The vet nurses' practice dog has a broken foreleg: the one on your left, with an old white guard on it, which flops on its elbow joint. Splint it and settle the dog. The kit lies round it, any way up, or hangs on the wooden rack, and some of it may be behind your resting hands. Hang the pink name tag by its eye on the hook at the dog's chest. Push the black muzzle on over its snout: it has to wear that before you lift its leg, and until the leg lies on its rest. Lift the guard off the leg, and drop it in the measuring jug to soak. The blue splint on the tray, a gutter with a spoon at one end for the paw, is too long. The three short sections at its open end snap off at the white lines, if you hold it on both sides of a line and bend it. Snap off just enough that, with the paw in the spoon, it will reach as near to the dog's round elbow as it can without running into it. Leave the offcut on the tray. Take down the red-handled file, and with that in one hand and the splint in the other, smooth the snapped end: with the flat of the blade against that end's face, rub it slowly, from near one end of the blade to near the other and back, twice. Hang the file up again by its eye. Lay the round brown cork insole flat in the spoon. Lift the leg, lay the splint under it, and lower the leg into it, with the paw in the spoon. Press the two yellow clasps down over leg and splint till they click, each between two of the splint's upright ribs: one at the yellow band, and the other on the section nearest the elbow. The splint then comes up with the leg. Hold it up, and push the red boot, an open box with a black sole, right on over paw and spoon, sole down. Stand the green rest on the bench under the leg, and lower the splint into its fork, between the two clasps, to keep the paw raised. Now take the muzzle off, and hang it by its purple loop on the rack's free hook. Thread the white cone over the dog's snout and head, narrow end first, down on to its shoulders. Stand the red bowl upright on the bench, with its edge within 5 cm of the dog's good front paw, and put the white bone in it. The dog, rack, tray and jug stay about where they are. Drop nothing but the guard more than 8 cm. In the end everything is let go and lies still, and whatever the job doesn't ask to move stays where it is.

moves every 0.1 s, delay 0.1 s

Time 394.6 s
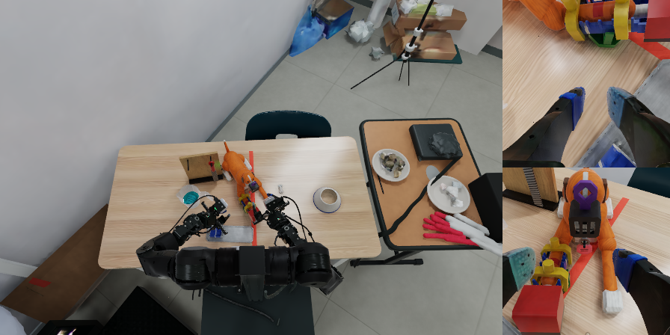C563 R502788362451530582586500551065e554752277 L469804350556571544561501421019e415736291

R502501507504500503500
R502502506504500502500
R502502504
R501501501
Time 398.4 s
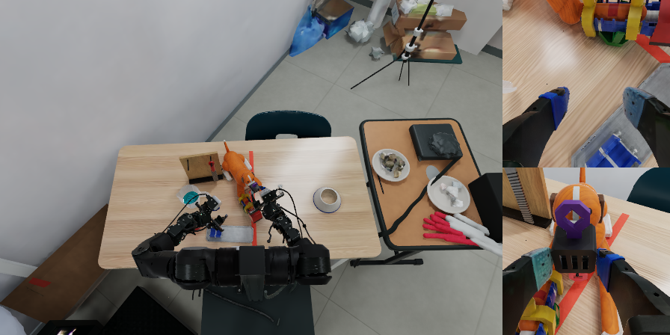C563 R498791372450524584586500551036e547754286 L462800351557569544570487430045e412732289

R506501480501500498490 L480487503490487492500
R504500476502500497490 L484487502489487492500
R496499473505498493490 L488486503490487491500
R489498472507497491490 L490486503490487491500
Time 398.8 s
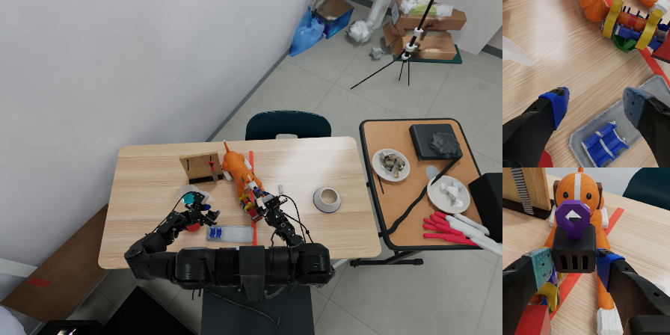C563 R501791366453523585586492550036e550753281 L455794352557569546580468449045e409728287

R481497474509496489490 L493486502490487492500
R477496478510496487490 L495486503490487492500
R475495485511497486490 L498486502490487491500e499501492
R474495490511497486490 L499487502490487491500e507518481
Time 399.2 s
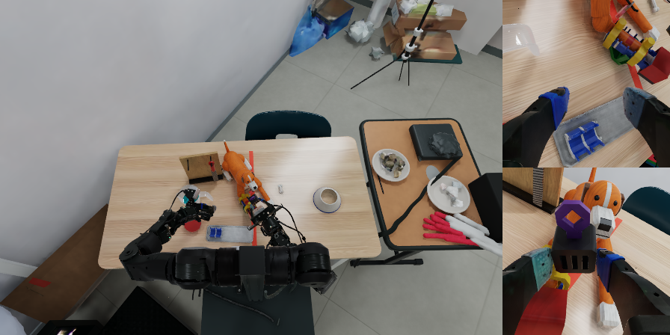C563 R495790359454520586581471550036e549753277 L452789353557568546582453468045e408726285

R476497496510496486490 L502486503490487491500
R477498501510496485490 L505486503490486489500
R478496509511497485490 L506485503490486489500
R476496513511497486490 L508485503490486489500
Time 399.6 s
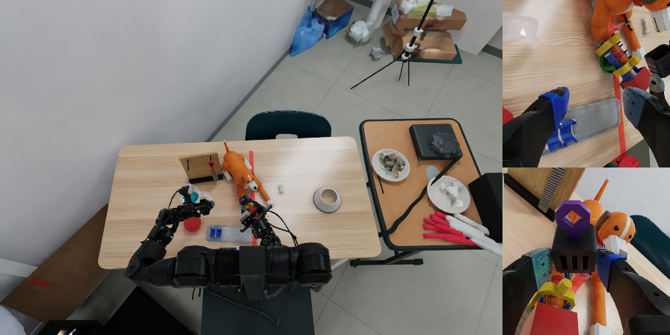C563 R485787359454515587569444546036e544755281 L452784354556568547579439495045e413735279

R480497517510497487490 L512484504490486489500
R482498518508498488490 L514484504490486490500
R488500514505499492490e486500511 L518485503491487490500
R491500508503499496490 L519486502492489491500
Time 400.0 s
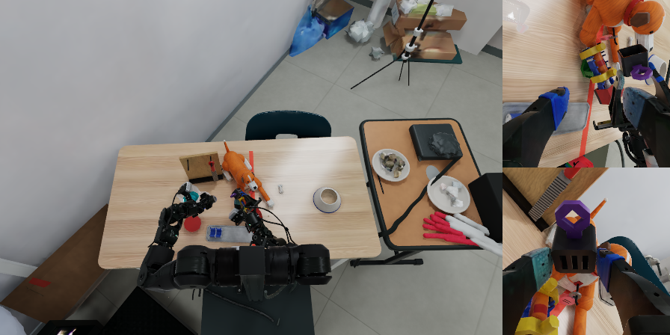C563 R477786366453511588557428539036e539755287 L456779356555568549569430520045e420743277

R496502504501499498490 L517489502494492493500e520516501
R498501502 L514490503496494495500e520516502
L512491504498495495500
R498500498 L510492503498496496500
